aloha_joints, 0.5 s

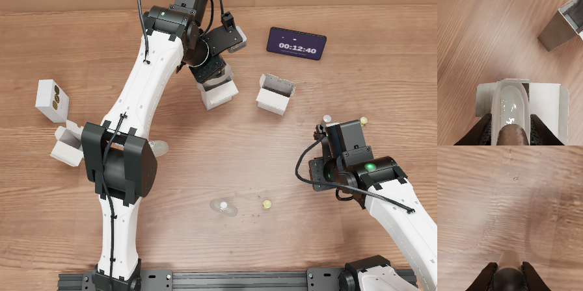R joints 13 71 41 -44 -1 4, 249 -193 84, 32 5 -95, 17 -99 0, 18. L joints -18 130 127 -69 18 42, 472 44 157, 18 -41 -90, -89 -45 2, 28. Camera 31 36 905, 32 1 -95, -1 -100 -1
[-0.318, 2.272, 2.216, -1.203, 0.314, 0.735, 0.30, 0.229, 1.233, 0.721, -0.766, -0.011, 0.066, 0.20]

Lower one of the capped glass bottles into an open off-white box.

[-0.311, 2.215, 2.086, -1.124, 0.331, 0.758, 0.25, 0.536, 1.211, 0.771, -0.834, 0.035, 0.201, 0.15]
